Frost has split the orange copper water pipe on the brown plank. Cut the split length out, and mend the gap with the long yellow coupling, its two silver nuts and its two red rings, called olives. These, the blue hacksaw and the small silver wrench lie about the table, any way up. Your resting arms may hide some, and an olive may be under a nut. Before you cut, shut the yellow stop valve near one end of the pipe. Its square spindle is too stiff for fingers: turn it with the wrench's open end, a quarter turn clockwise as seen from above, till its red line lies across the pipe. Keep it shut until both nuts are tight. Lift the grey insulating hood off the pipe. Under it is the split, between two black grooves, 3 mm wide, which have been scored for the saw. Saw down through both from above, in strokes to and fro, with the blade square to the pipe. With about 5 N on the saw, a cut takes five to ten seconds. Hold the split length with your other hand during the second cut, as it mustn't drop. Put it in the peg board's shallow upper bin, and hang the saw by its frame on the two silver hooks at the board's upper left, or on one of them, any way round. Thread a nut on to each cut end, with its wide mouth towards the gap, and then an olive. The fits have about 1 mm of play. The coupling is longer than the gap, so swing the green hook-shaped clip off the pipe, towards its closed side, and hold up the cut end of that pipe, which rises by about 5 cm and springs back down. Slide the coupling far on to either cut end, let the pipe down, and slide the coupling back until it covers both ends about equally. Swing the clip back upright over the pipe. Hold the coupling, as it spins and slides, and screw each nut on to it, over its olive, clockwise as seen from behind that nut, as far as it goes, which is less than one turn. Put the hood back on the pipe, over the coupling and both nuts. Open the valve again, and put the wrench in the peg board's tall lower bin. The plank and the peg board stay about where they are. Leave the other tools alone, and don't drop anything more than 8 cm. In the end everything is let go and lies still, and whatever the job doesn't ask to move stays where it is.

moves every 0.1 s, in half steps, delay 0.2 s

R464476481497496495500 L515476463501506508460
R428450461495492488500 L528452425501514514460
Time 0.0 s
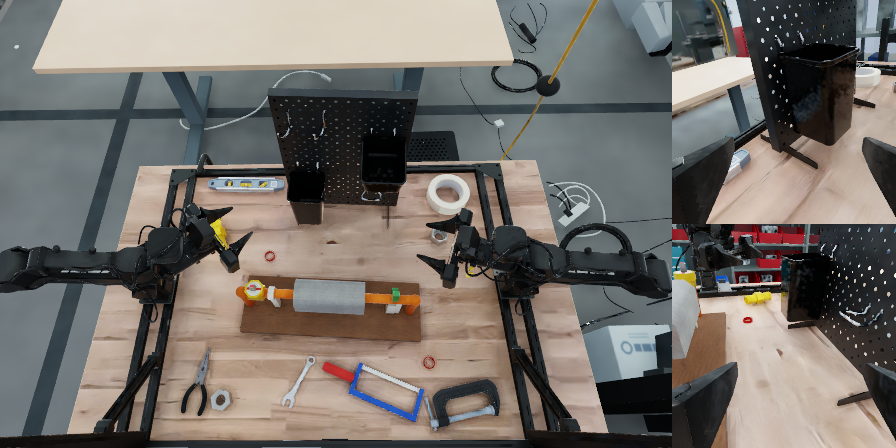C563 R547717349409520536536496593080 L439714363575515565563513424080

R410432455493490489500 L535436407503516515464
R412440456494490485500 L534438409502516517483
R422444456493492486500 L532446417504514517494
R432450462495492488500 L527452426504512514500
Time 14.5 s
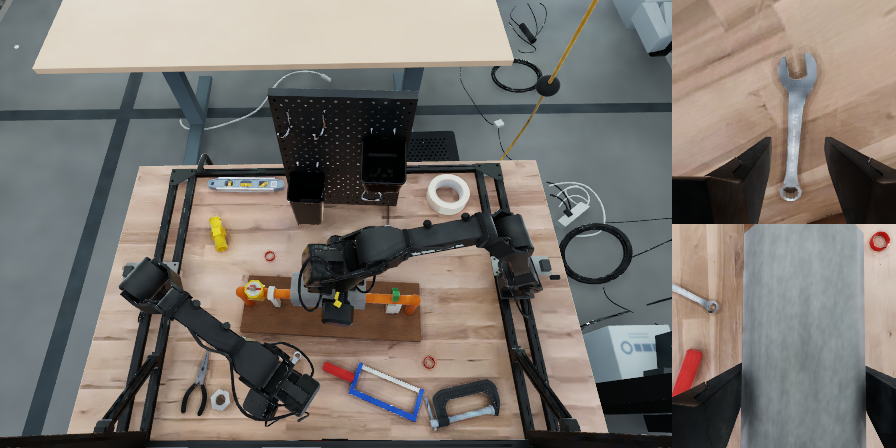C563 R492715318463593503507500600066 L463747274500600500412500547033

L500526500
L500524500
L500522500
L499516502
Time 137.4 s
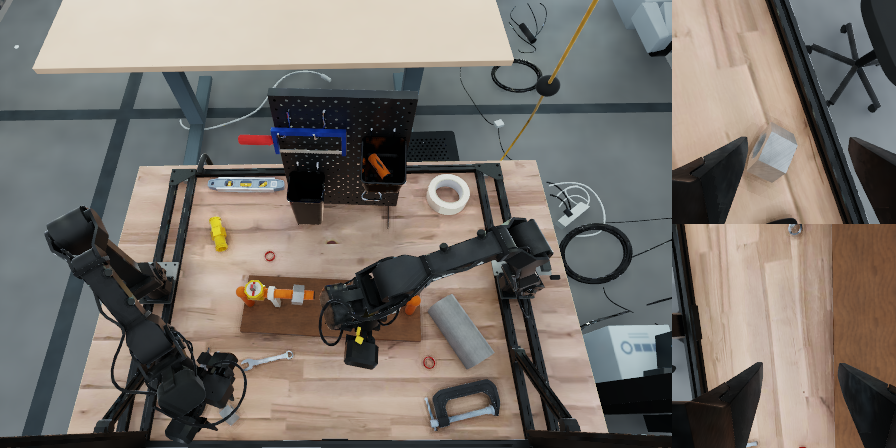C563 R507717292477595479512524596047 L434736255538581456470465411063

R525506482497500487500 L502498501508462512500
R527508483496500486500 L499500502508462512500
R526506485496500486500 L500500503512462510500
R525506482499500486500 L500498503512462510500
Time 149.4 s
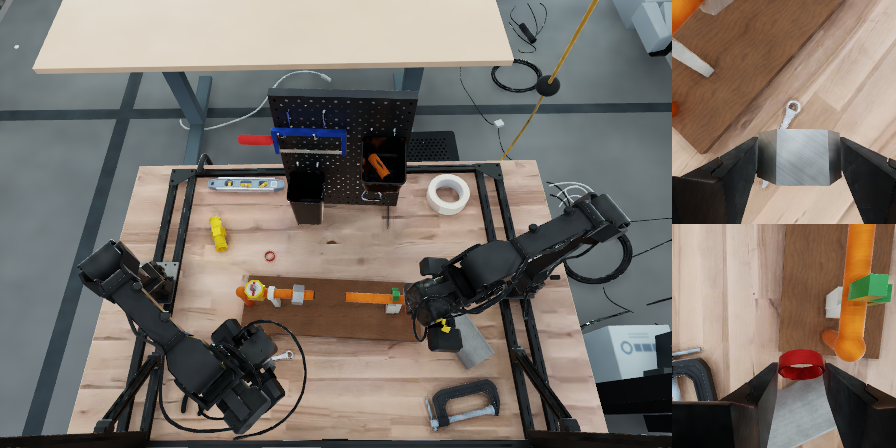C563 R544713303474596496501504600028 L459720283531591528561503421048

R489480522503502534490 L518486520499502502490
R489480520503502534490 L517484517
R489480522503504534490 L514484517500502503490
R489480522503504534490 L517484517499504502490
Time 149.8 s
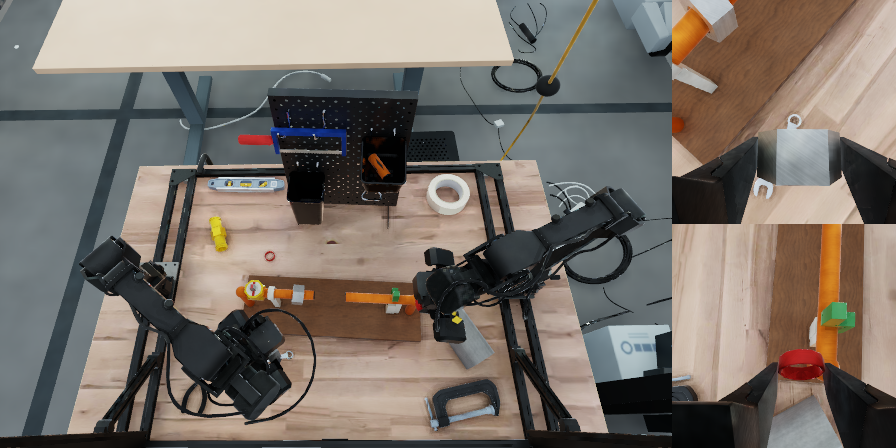C563 R541709307453588498501502600028 L462717286531591526560503420048

R489480522503506534490 L517486517
R489480522503506534490 L517486517
R491480521503508534490 L516486518499502502490
R493484518504506527490 L513490513
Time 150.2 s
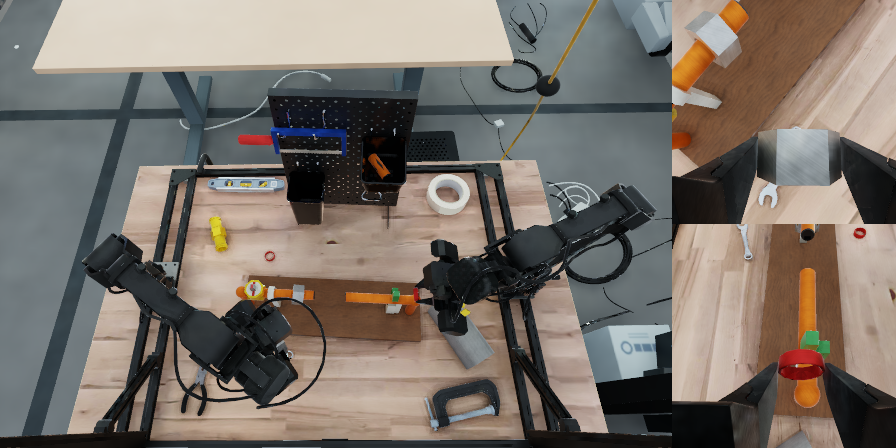C563 R539705312433574502504500600028 L466714290531592525558503418048

R495490512502504520490 L508494509
R498494506500502510490 L511492512499506502490
L516490516499510502490
L520490519499510502490
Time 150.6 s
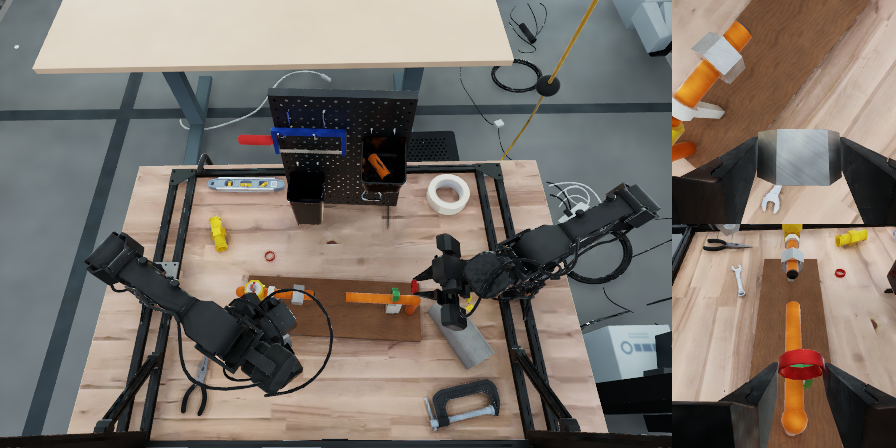C563 R538702314422562506507500600028 L468711292531592524557502418048

L520488519496510502490
L519490518496510502490
L519490518499510502490
L519490515499510502490
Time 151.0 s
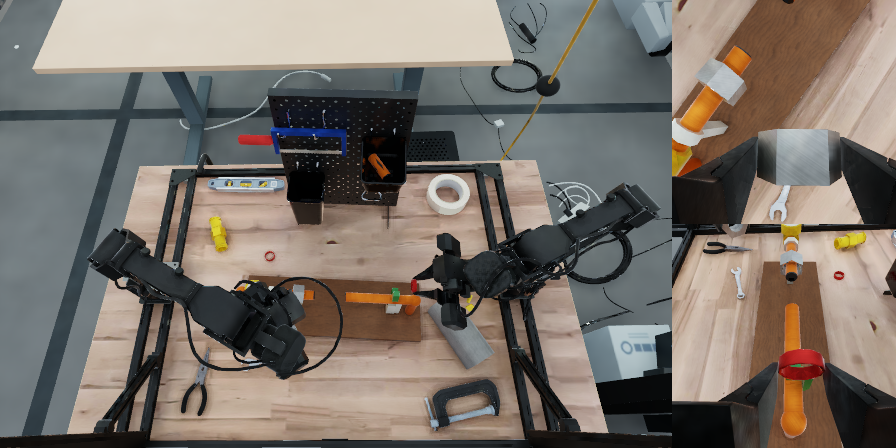C563 R538702315421561506507500600028 L472709296531593520551501414048

L520496517497512500490
L520504519498512499490
L519508521498514499490
L522506521497514497490
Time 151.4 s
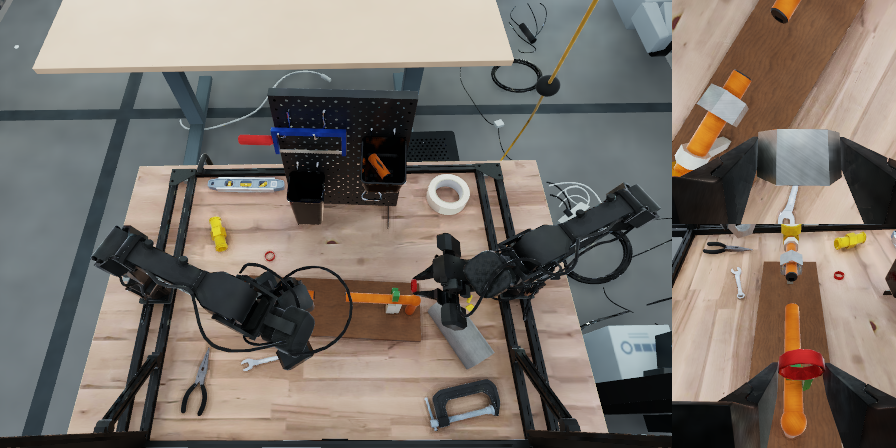C563 R538702315421561506507500600028 L476708300532593516545500411048

L520506519497514497490
L519506518498512499490
L519508518500514497490
L520510517501516496490
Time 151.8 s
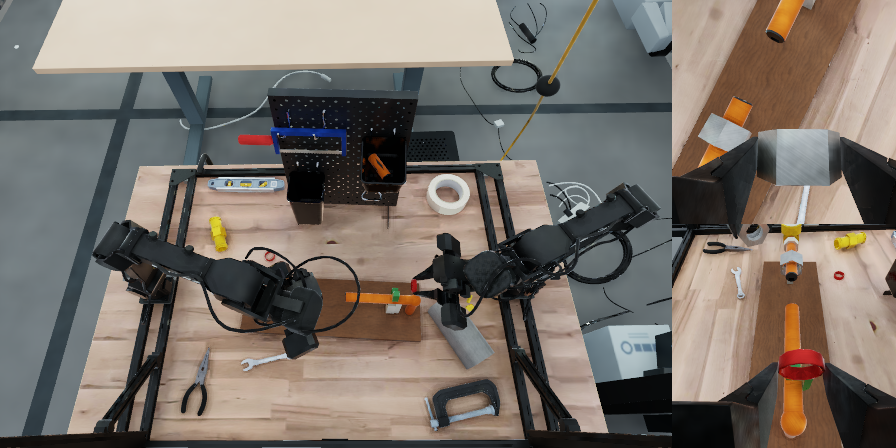C563 R538702315421561506507500600028 L480709304534593511536497407048

L519516518501516496490
L522512518499516494490
L519512518499516494490
L519510518501516493490
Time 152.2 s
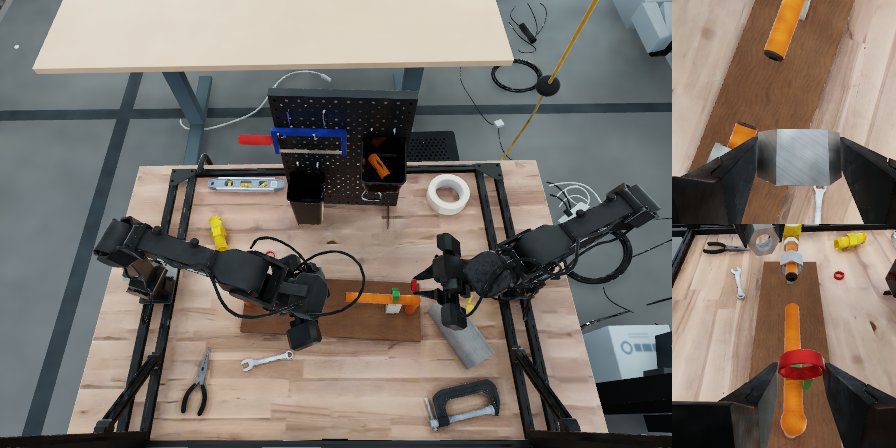C563 R538702315421561506507500600028 L484711308538592507526497404048

L519512518502516494490
L519512518502518494490
L519510518502518494490
L519514518504518493490
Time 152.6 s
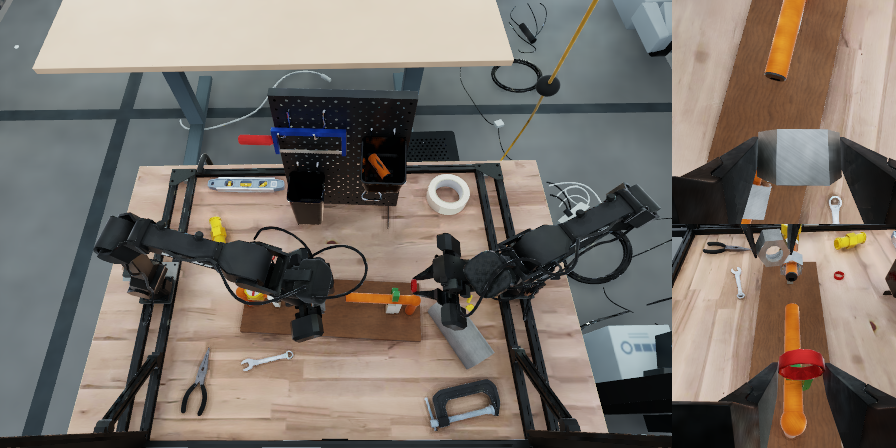C563 R538702315421561506507500600028 L488713311542591503515496401048

L520512519505516491490
L519512518505516491490
L520512517505516491490
L519512515505516491490
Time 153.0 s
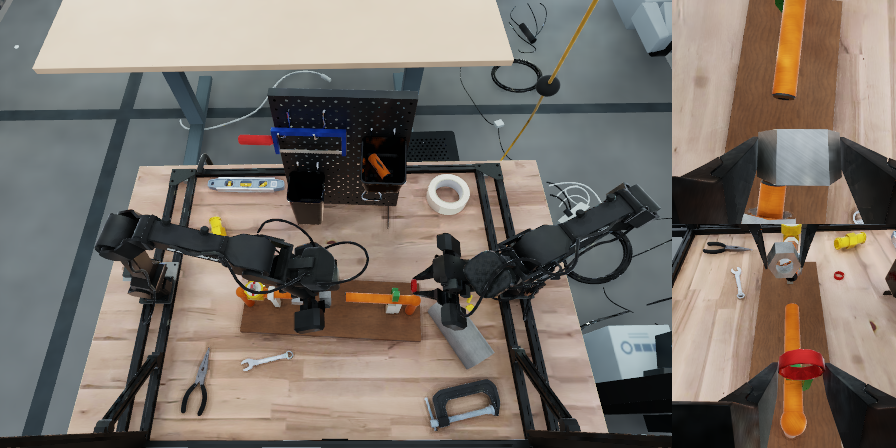C563 R538702315421561506507500600028 L492716315547588500503498400048

L512508510502512494490
L505514507
L502518501
L503520500
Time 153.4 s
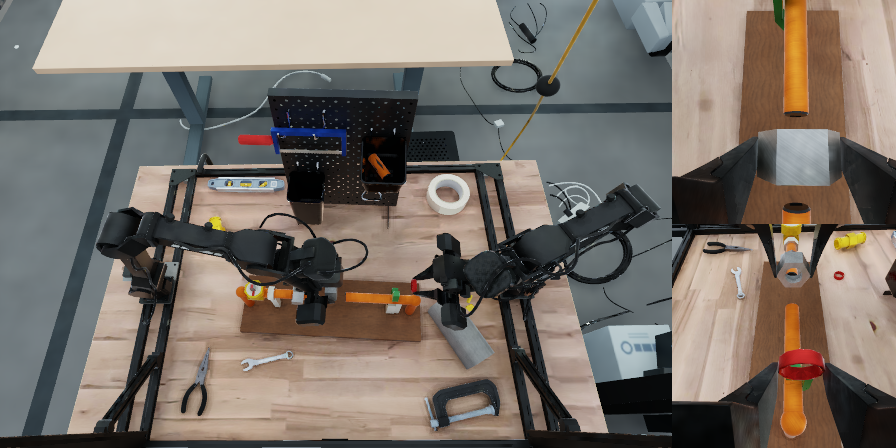C563 R538702315421561506507500600028 L495717318552586497493500400048

L503518497
L501516498
L500510500
L502510501
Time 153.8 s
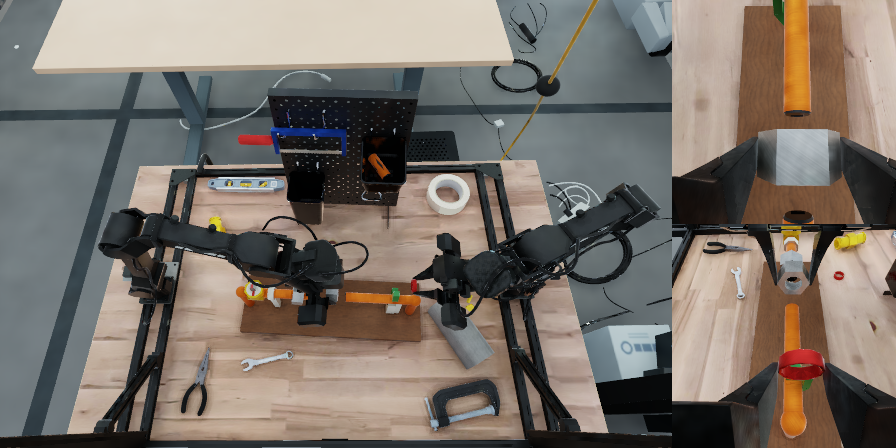C563 R538702315421561506507500600028 L495721318552586497493500400048

L501512498
L502512501
L500510500
L501510498
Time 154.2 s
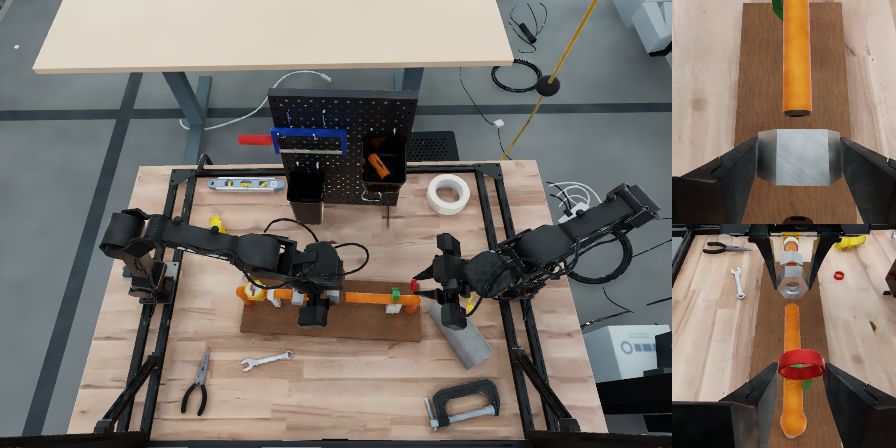C563 R538702315421561506507500600028 L495722318552586497493500400048

L501512498
L500510500
L500508500
L500510500
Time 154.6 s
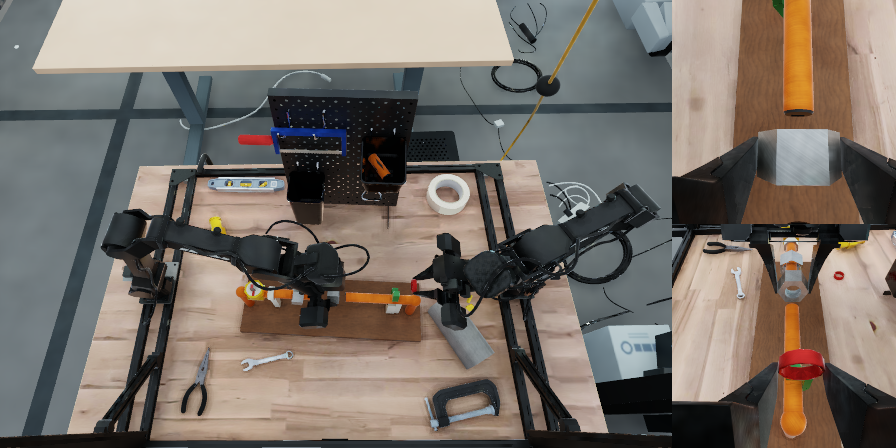C563 R538702315421561506507500600028 L496724318552586497493500400048

L501512498
L501512498
L502510501
L502510501
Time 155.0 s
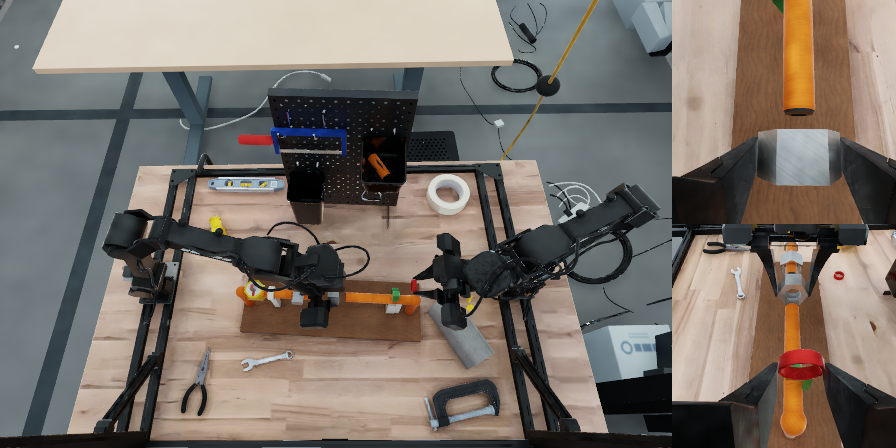C563 R538702315421561506507500600028 L496726318552586497493500400048

L501510498
L500506500
L498504499
hold
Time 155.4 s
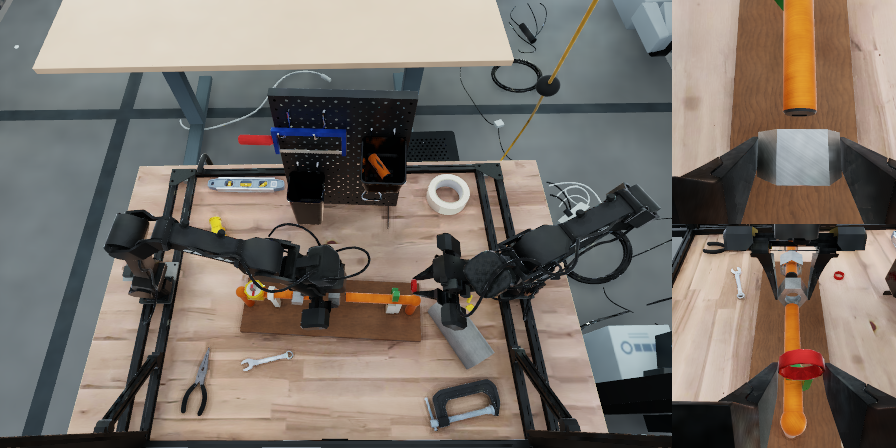C563 R538702315421561506507500600028 L496727318552586497493500400048

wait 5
L501504498
L506504499500500503490
L508504499
L508500499
L508498499
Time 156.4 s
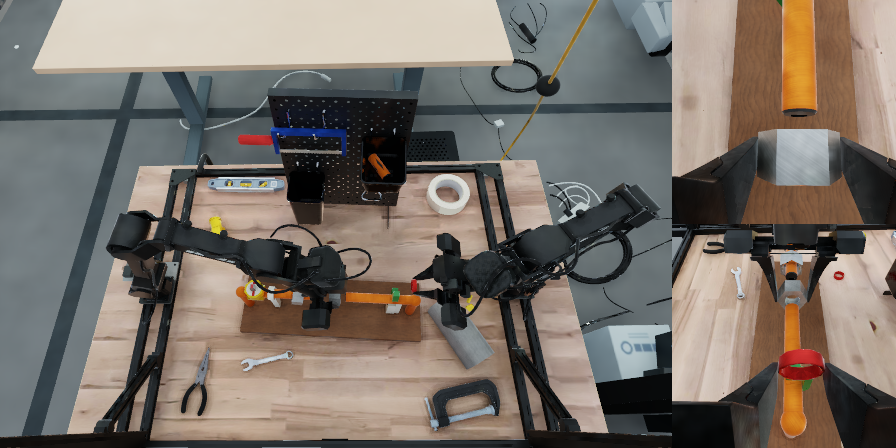C563 R538702315421561506507500600028 L497728318551586497493500400048

L508500499
L510500500
L510498500
L510498498
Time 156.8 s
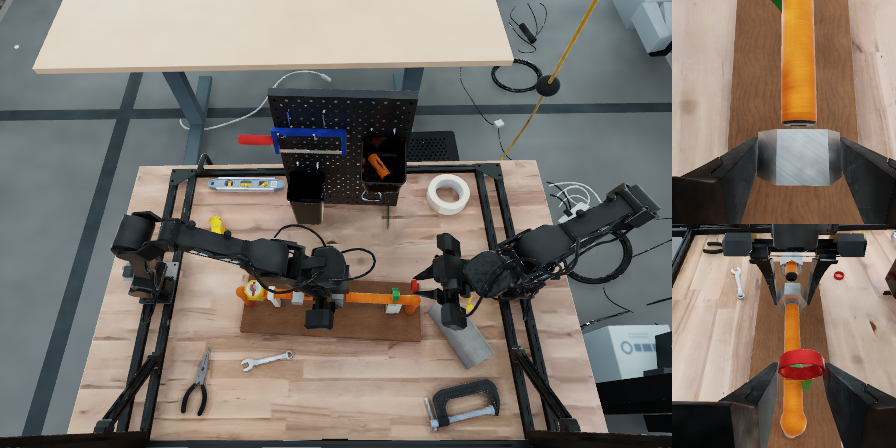C563 R538702315421561506507500600028 L498728317550586497493500400048

L508500499
L510500498
L510500498
L511496499
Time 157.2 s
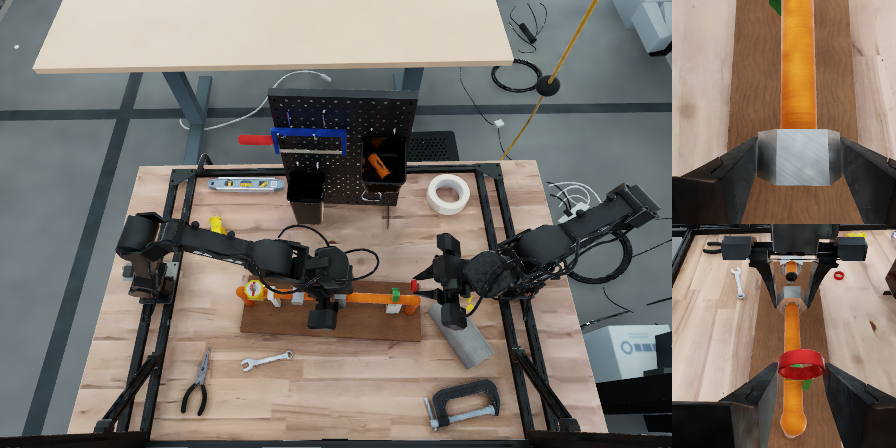C563 R538702315421561506507500600028 L500728317550587497493500400048

L510496500
L511496499
L510496500
L511498499
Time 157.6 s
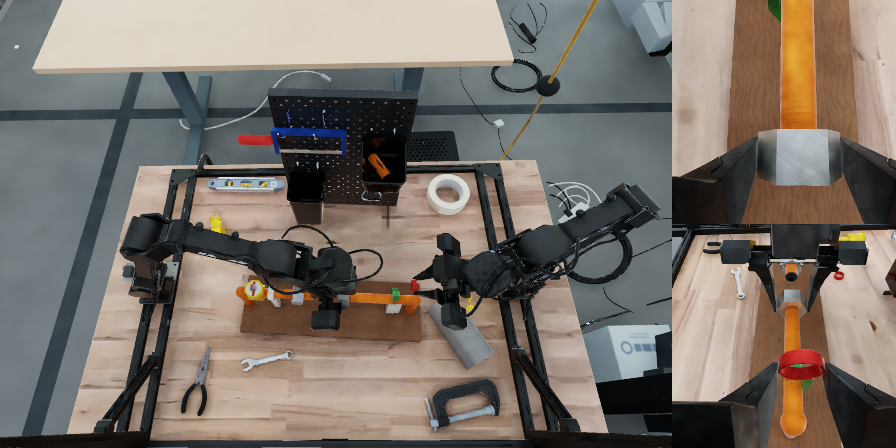C563 R538702315421561506507500600028 L501728317550587497493500400048

L511496499
L510496500
L511498499
L511496499
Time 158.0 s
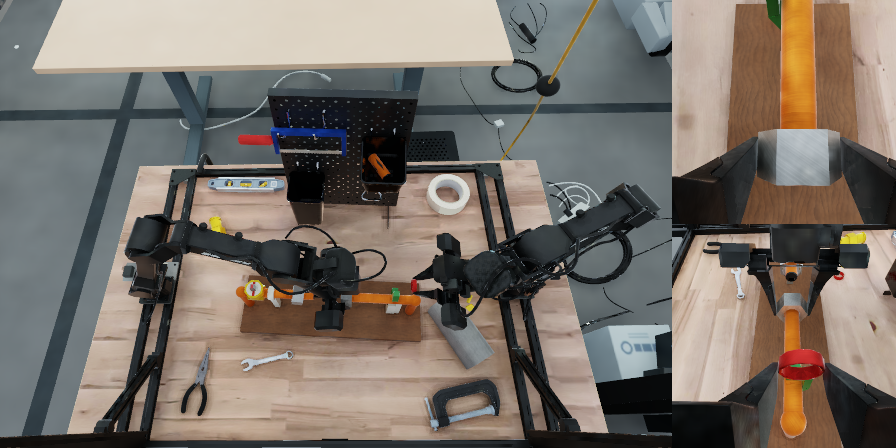C563 R538702315421561506507500600028 L503728317550587497493500400048

L511496499
L510496500
L510498498
L511498499
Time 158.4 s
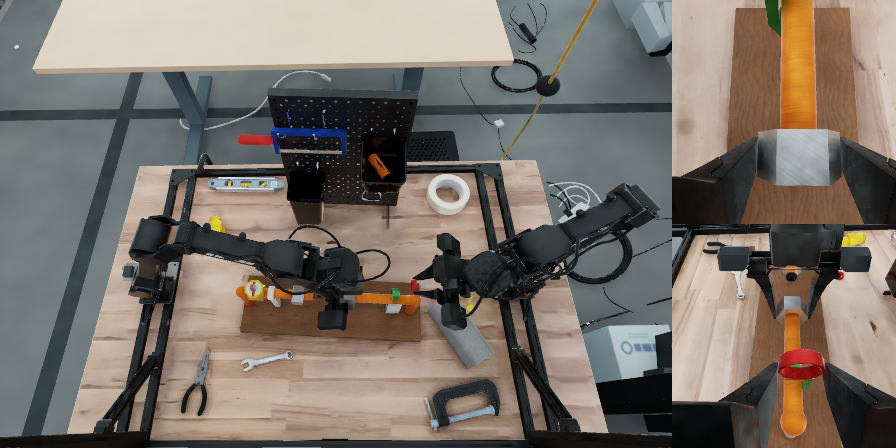C563 R538702315421561506507500600028 L505728317550587497493500400048

L511496499
L511496499
L510496500
L511496499
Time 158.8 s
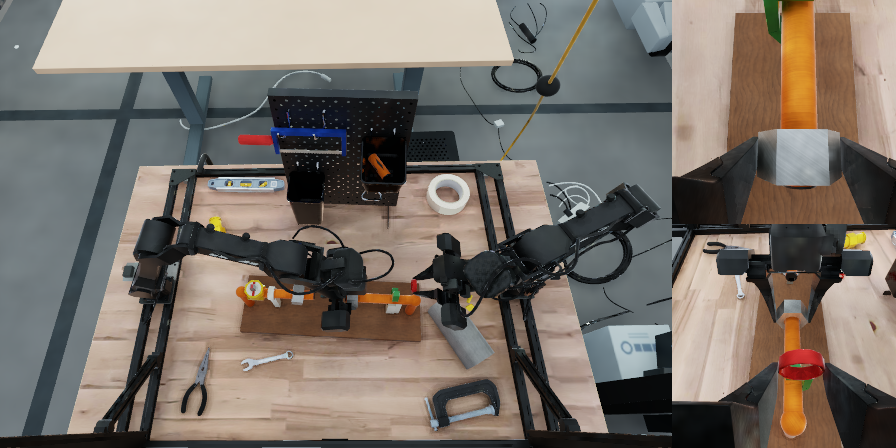C563 R538702315421561506507500600028 L507728317550587497493500400048

L510498500
L510498500
L510496498
L510496500
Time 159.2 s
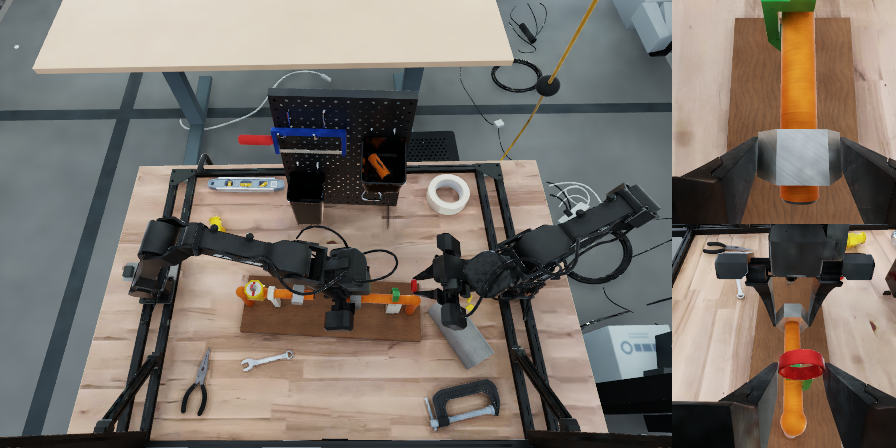C563 R538702315421561506507500600028 L509728317550587497493500400048

L510498500
L511496499
L511496499
L510494498
